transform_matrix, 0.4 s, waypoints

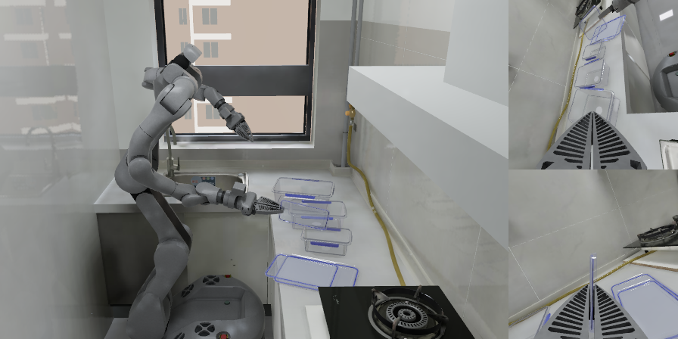R 394 -224 200, 95 -30 -9, -31 -86 -41, 5. L 281 341 330, 62 -49 -61, -73 -7 -69, 0. Base. Camera 259 -1878 978, 2 94 -34, 100 -2 0
right matrix: -0.043 -0.311 0.949 0.394 -0.418 -0.857 -0.300 -0.224 0.907 -0.410 -0.093 0.200; gripper: 0.005
left matrix: -0.292 -0.725 0.623 0.281 -0.871 -0.067 -0.487 0.341 0.395 -0.685 -0.612 0.330; gripper: 0.000
base: 0.000 0.000 0.000

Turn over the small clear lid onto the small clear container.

right matrix: -0.178 -0.259 0.949 0.433 -0.746 -0.594 -0.302 -0.204 0.642 -0.762 -0.087 0.174; gripper: 0.000
left matrix: -0.293 -0.724 0.624 0.281 -0.871 -0.067 -0.487 0.341 0.395 -0.686 -0.611 0.330
